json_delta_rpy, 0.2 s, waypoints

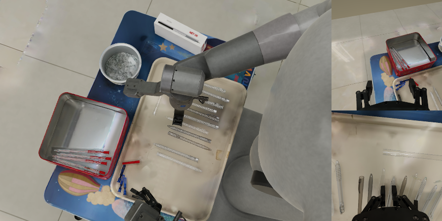R 248 -70 28, -1 2 -100, 16 -99 -2, 12. L 266 212 233, 82 -14 -55, -18 -98 -2, 70. Camera 182 208 1107, 9 -25 -96, -94 -35 0

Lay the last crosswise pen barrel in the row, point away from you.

{"right": {"position": {"x": 30.5, "y": -20.0, "z": 0.1}, "rotation": {"roll": -1.1, "pitch": -0.9, "yaw": 5.9}, "grip": 0.16}}
